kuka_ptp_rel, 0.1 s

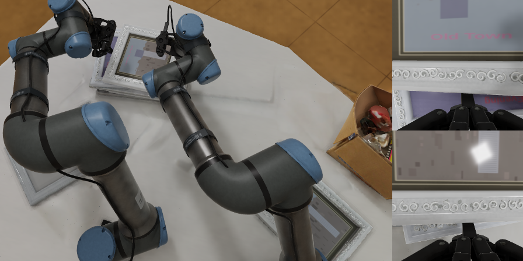R joints -48 -131 -65 -62 93 -52, 681 205 132, 12 17 -98, 99 6 13, 1. L joints -54 -120 -82 -67 77 122, 667 489 133, 14 -17 -98, -99 -6 -14, 1. Camera 125 -14 1148, 30 9 -95, 28 -96 0

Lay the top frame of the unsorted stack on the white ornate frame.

R: PTP_REL {A1 -0.17, A2 1.93, A3 -2.23, A4 0.48, A5 -0.14, A6 0.43}
R: GRIP(0.3)
L: PTP_REL {A1 -0.50, A2 1.17, A3 -0.66, A4 -0.57, A5 -0.01, A6 0.04}
L: GRIP(0.5)
